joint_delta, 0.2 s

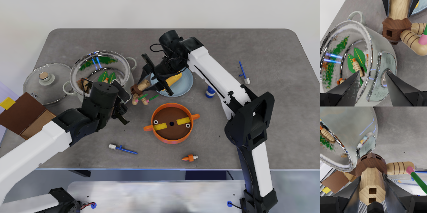R joints 32 129 126 -61 -43 79, 386 63 174, -11 73 -68, -66 -56 -50, 26. L joints -35 73 55 -24 -25 30, 339 155 187, 77 -6 -64, -53 -60 -59, 34. Camera -3 3 739, 47 0 -88, -2 -100 0

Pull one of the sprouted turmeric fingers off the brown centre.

R500500500500500500474 L396446409623377479502
